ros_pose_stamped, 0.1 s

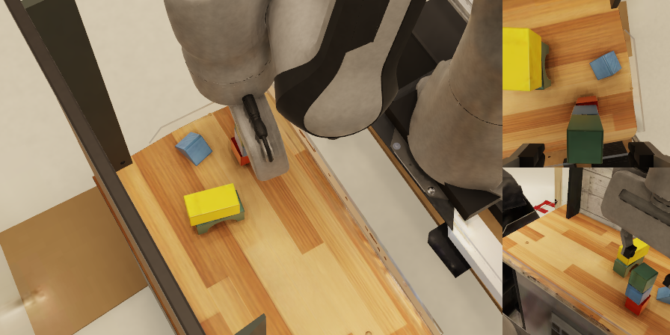R 236 -129 103, -12 3 -99, -19 -98 -1, 62. Camera 432 216 851, -20 -35 -91, -87 50 0
pose: {position: {x: 0.2358, y: -0.1288, z: 0.1030}, orientation: {x: -0.994, y: 0.093, z: 0.061, w: 0.011}}
gripper: {position: 0.0624}

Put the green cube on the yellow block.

pose: {position: {x: 0.2351, y: -0.1278, z: 0.0797}, orientation: {x: -0.994, y: 0.086, z: 0.066, w: 0.010}}
gripper: {position: 0.0614}
